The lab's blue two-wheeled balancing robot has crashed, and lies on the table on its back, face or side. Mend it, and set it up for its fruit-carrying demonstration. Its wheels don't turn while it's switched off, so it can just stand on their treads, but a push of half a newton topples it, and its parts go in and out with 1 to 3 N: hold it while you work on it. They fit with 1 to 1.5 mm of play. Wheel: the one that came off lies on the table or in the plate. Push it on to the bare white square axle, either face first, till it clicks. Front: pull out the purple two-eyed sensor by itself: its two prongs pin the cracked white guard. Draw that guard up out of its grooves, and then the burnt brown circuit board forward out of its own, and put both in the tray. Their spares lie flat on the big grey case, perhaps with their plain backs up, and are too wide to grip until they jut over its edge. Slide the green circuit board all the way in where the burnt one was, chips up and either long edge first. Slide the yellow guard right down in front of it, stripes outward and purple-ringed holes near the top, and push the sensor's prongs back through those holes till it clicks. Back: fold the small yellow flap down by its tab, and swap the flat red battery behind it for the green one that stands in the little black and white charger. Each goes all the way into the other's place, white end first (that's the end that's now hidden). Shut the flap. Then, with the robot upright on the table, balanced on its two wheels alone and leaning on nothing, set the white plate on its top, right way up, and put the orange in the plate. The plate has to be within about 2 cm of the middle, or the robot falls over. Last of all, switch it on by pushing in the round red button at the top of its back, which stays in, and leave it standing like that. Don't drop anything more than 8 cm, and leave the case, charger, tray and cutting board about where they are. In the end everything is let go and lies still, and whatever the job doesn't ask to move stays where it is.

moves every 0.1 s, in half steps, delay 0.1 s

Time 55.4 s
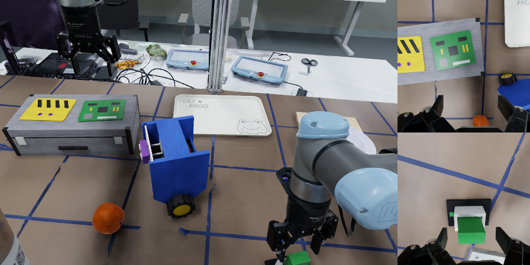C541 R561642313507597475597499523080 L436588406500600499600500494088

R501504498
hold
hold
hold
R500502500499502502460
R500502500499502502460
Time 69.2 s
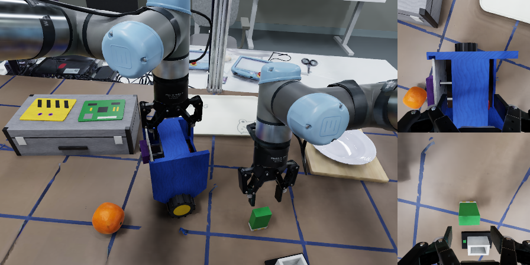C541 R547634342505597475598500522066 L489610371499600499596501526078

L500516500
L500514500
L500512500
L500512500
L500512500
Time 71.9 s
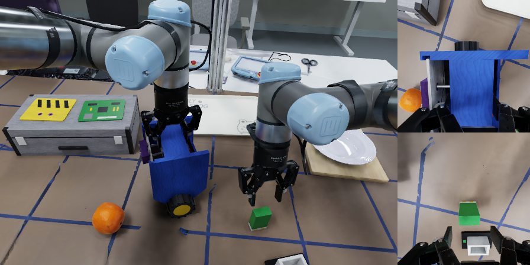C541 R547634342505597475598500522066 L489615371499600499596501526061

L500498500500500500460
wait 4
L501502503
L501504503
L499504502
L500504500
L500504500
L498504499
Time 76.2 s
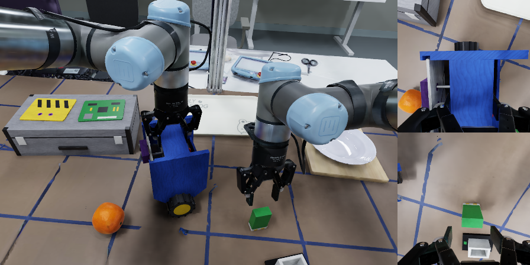C541 R545635343502597475596505528066 L489615371499600499596501526062

R454514534501454537500 L499504497
R450514541502448543500 L499504497
R445514544504442547500 L499504497
R441514549507438549500 L499504497
R440514555512436552500 L499504497
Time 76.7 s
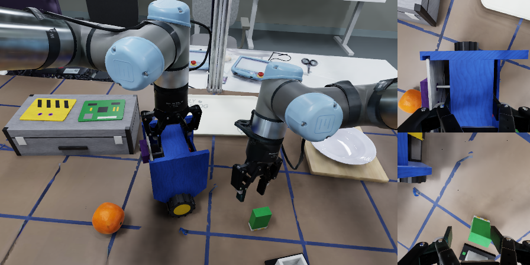C541 R538637348489596474583523551066 L489615371499600499596501526062

R437512559516434555500 L499504497
R438510561519432557500 L499504497
R438508564523430558500 L499504497
R440506565528430558500 L499504497
R442504567532432556500 L499504497
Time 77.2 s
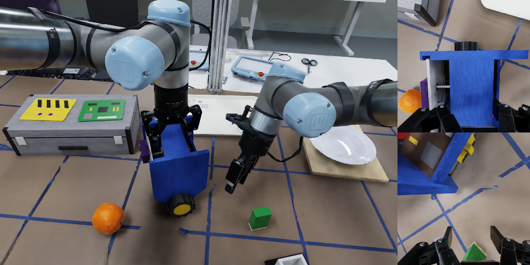C541 R529638357471592475551537577066 L489615371499600499596501526062

R444500566534434556500 L499504497
R449498567538436553500 L499504497
R452496566540440552500 L499504497
R455496564539444549500 L499504497
R461494560540448545500 L499504497
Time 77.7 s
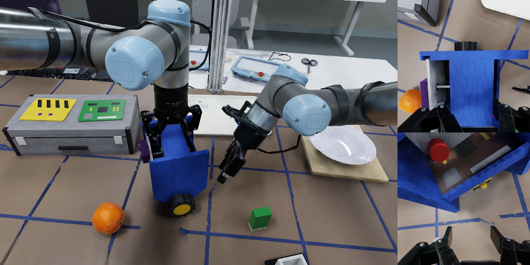C541 R521638366453586478511530595066 L489615371499600499596501526062

R466494556539454542500 L499504497
R471494553537460538500 L499504497
R475494546533464533500 L499504497
R480494540529470528500 L499504497
R486496531524476522500 L499504497
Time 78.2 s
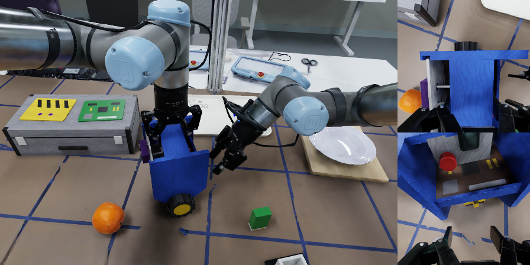C541 R516637375441578481483511598066 L489615371499600499596501526062

R490498522517484514500 L499504497
R494500515510490510500 L499504497
R496500509505494506500 L499504497
R498500506 L499504497
L499504497
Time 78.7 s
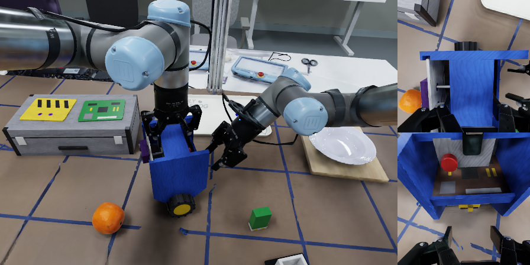C541 R514637378436575483474500597066 L489615371499600499596501526062

L499504497
L499504497
L499504497
L499504497
L499504497
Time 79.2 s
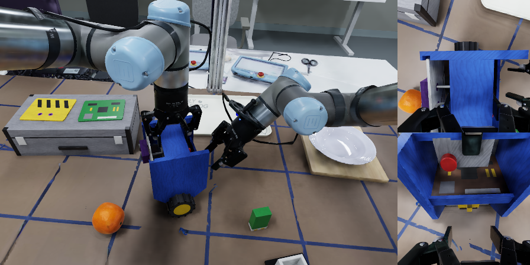C541 R514637378436574482474500597066 L489615371499600499596501526062

L499504497
L499504497
L499504497
L499504497
L499504497
R488500496501500498464 L499504497
R479498492501500498464 L499504497
R476498493501500498464 L499504497
R471498489 L499504497
R470498491500498500481 L499504497
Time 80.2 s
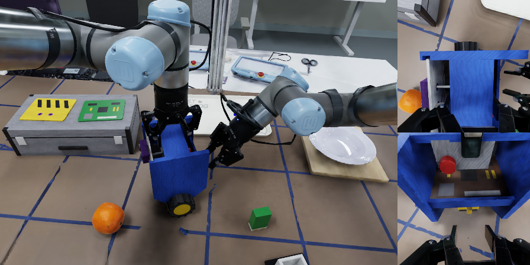C541 R512637378436575483474500597042 L489615371499600499596501526062

R470498491 L499504497
R470498491 L499504497
R470498494 L499504497
R471498492 L499504497
R473500493 L499504497
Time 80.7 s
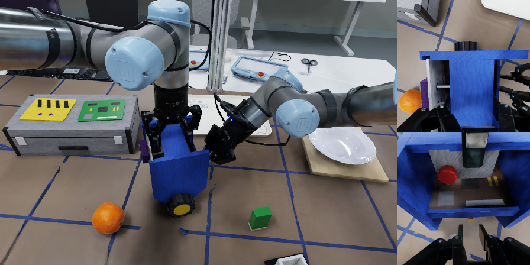C541 R508637377436575482474500596029 L489615371499600499596501526062

R479500495 L499504497
R482502495 L499504497
R485506497500498500500 L499504497
R485508497 L499504497
R487508498 L499504497
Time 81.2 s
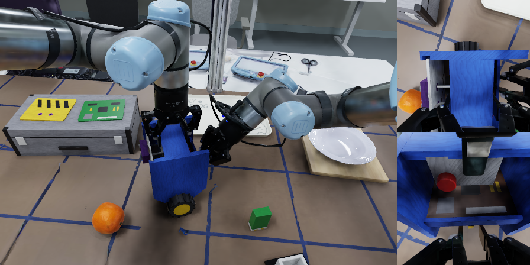C541 R505637376436575482473500596029 L489615371499600499596501526062

R487508498 L499504497
R490508498 L499504497
R491506499 L499504497
R492506497 L499504497
R494506498 L499504497
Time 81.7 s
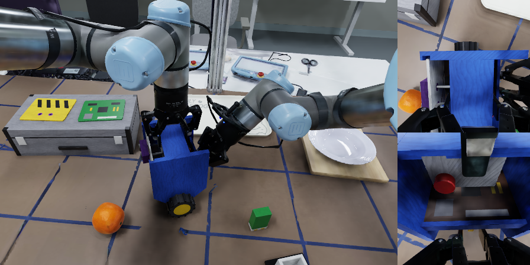C541 R504638376436575482473501596029 L489615371499600499596501526062

R494508498 L499504497
R492508497 L499504497
R492508497 L499504497
R493508495 L499504497
R493508495 L499504497
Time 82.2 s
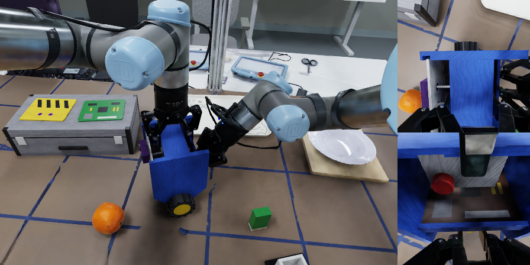C541 R503639376436575482473500596029 L489615371499600499596501526062

R493508495 L499504497
R493508495 L499504497
R493508495 L499504497
R493508495 L499504497
R495506497500500500470 L499504497
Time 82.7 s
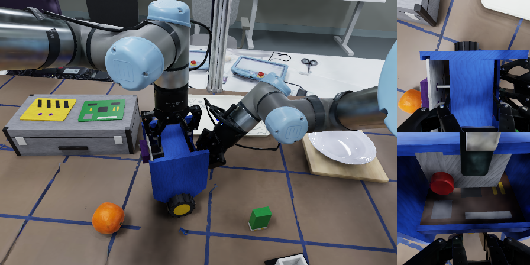C541 R502640375436575482473500596029 L489615371499600499596501526062

R495504497500500500470 L499504497
R497504498500500500470 L499504497
R497502498 L499504497
R498502499500498500486 L499504497
R498502499500498500489 L499502497
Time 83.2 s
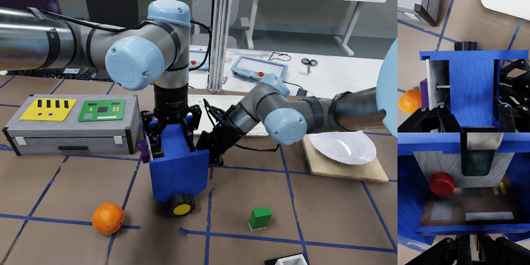C541 R502640375436575482473500596011 L489615371499600500596501526062

R498502499500498500489 L499502497
R498502499500500500489 L499502497
L499504497
L499504497
L499504497
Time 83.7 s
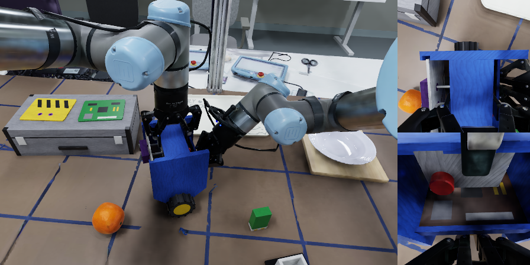C541 R502640375436575482473500596011 L489615371499600500596501526062

L501502496
L501502496
L501502496
L501502496
L501504496
L501504496
L501504496
L501502496
L501502496
L501502496
L501502496
L501504496
L501504496
L501504496
R501504498496498512490 L501502496
R503506499494498523490 L501502496
R506506499490498532490 L501502496
R507508500487498540490 L501502496
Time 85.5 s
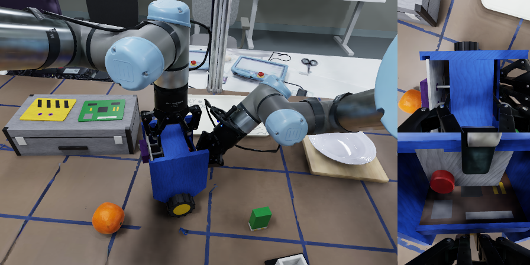C541 R502640375434572481473500596011 L489615372499600500596501526062

R507508500488500542490 L501502496
R507510500486500544490 L501502496
R507510500485500546490 L501502496
R507510500485500546490 L501502496
R507512500485500546490 L501502496
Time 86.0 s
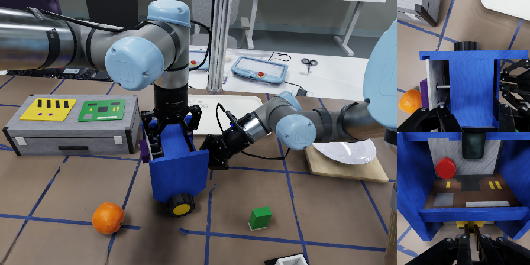C541 R503641376420555477472500596011 L489615372499600500596501526062

R506512499485500546490 L502502497
R506512499485500546490 L502502497
R504512501485500546490 L502502497
R504512501485500546490 L502502497
R504512501485502546490 L502502497
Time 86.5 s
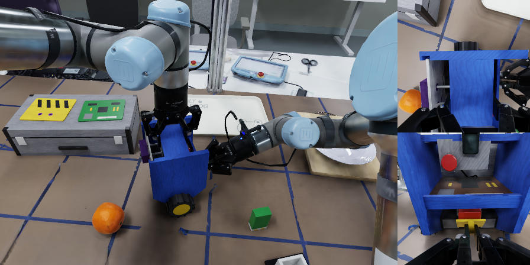C541 R504643376409532473472500596011 L489615371499600499596501526062

R503512499485502546490 L502502497
R503512499485502546490 L502502497
R501510498489502534515 L502502497
R500506500493500524515 L502502497
R500504500495500514515 L501502498
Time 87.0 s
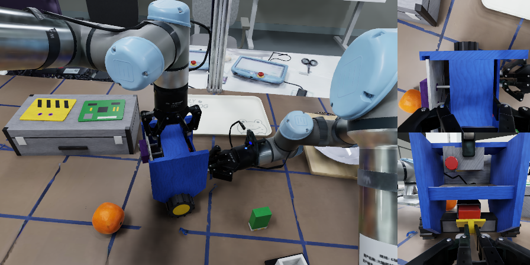C541 R505645376404509472472500596011 L489615371499600499596501526062

R498502499498500506515
R499500502501500503506
hold
hold
hold
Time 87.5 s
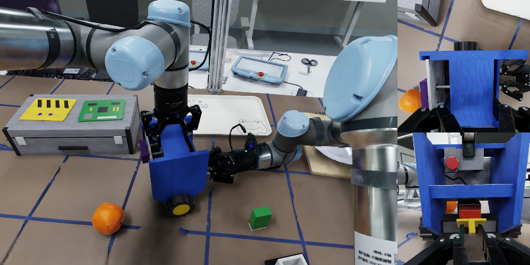C541 R504645376404504472472500596026 L489615371499600499596501526062

L502502497
L502502497
L502502497
hold
R509496501499500497500
R517492504502500494500
R521490505500500493500
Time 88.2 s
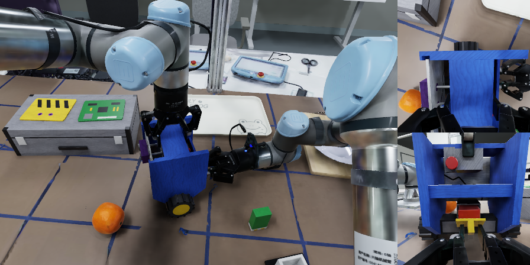C541 R504645376404505472472500596026 L489615371499600499596501526062

R527484507503500492500
R529478508502500490500
R523468506502500494500
R517462504
R509456501
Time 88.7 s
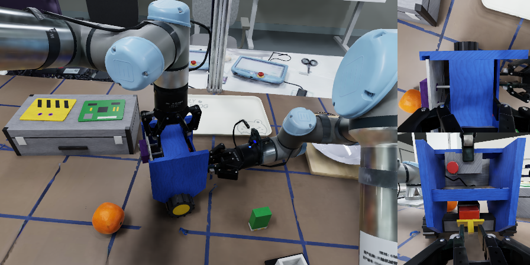C541 R508643377404509472472501596026 L489615371499600499596501526062

R504452501499500502500
R503462499
R502472501
R502482501
R502490501
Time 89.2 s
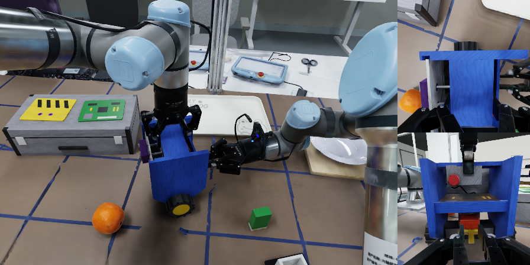C541 R508637377405509472472501596026 L489615371499600499596501526062

R502494501
R502496501
R501496503
hold
hold
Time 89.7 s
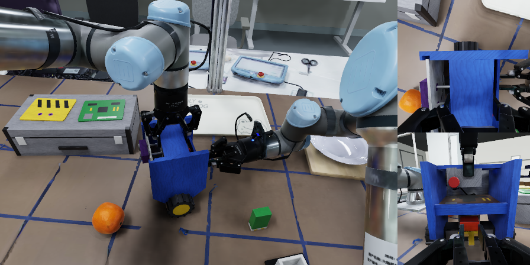C541 R508636377404508472472501596026 L489615371499600499596501526062

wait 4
R491502496
R480500494
R472500491
R465500488
R461500485
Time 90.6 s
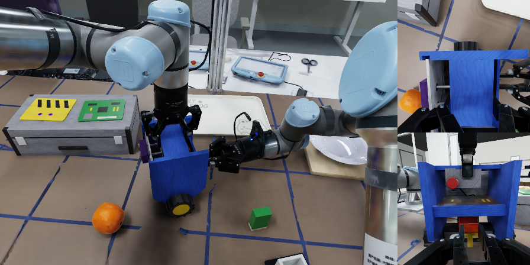C541 R507636377404508472472501596026 L489615371499600499596501526062

R461500485
R468500487
R483506493
R495512497
R503512499
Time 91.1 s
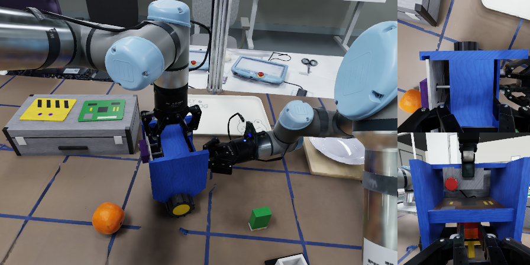C541 R502636376404509472472501596026 L489615371499600499596501526062

R508516498
R512518501
R513518502
R513518502
R510520502
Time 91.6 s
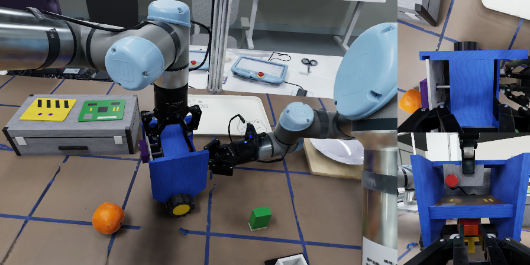C541 R503638376404509472472501596026 L489615371499600499596501526062

R509520501501500498500
R507518500
R506518499502500497500
R504518498
R502518497501500496500
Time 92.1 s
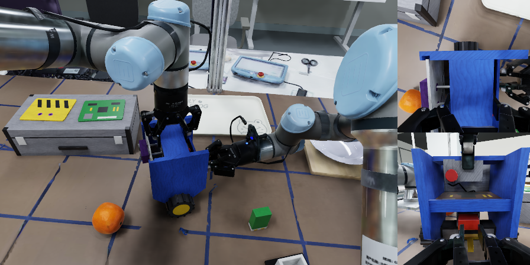C541 R505640376404509472472500596026 L489615371499600499596501526062

R502516497
R502514497
R502512497501500496500
R501510498
R501510498
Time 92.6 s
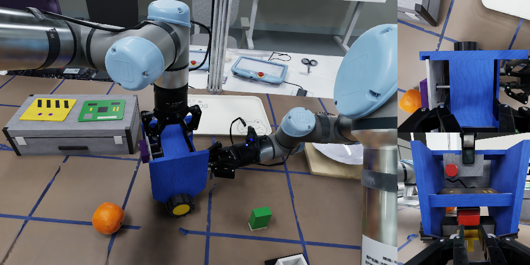C541 R505642376405511472472500596026 L489615371499600499596501526062

R499508497
R499510497499498497500
R499510497
R499510497501498496500
R499512497
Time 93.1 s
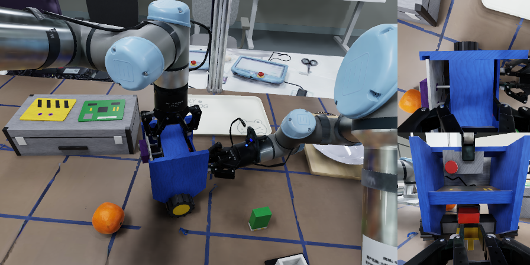C541 R505643376405513472472500596026 L489615371499600499596501526062

R498512496
R498512496
R498508496
R498506496
R499506494
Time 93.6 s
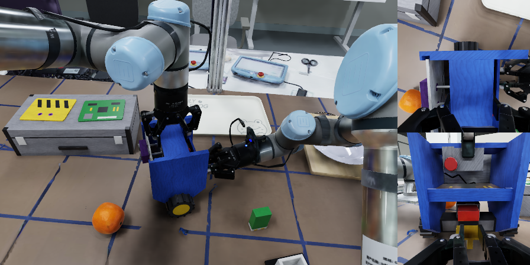C541 R505644377405514472472500596026 L489615371499600499596501526062

R499506494
R499506494
R498504496
hold
hold
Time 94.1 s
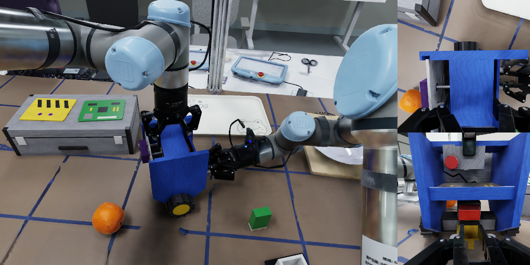C541 R505644376405514472471500596026 L489615371499600499596501526062

hold
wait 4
R500490500501502496531
R499480502501502491531
R497472501504500488531
R497464501505500486530
